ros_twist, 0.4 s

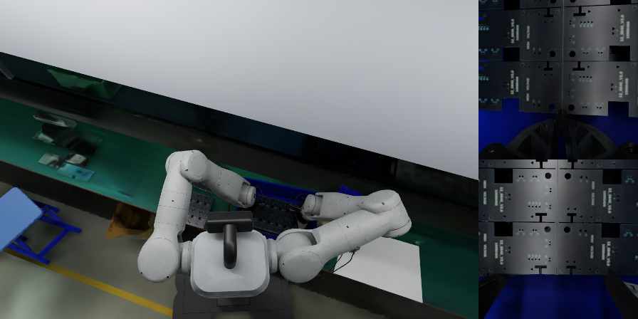R 227 -308 56, 6 18 -98, 95 -30 0, 82. L 292 -111 57, 8 -23 -97, -95 28 -14, 5. Camera -125 -15 1321, 48 -2 -88, -3 -100 1

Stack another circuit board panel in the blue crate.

right_twist: {linear: {x: 0.000, y: -0.005, z: -0.019}, angular: {x: 0.01, y: 0.01, z: 0.03}}
right_gripper: {position: 0.082}
left_twist: {linear: {x: -0.006, y: -0.004, z: -0.019}, angular: {x: 0.01, y: -0.01, z: 0.04}}
left_gripper: {position: 0.003}
